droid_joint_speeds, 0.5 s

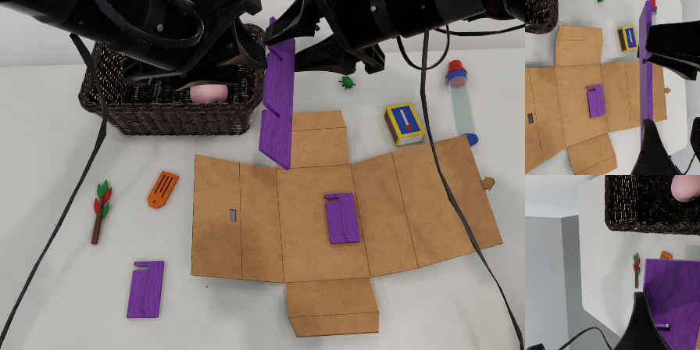R joints 22 102 -83 55 52 2, 378 -6 269, 22 78 -59, -3 -60 -80, 43. L joints -29 85 -84 -22 59 -27, 306 41 321, 30 -58 -75, -6 -80 60, 27. Camera 6 11 625, 50 4 -86, -1 -100 -5

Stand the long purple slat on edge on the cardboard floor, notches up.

[0.00, 0.00, -0.01, 0.00, 0.01, 0.01, 0.62, 0.00, 0.00, 0.00, 0.00, 0.00, 0.00, 0.74]
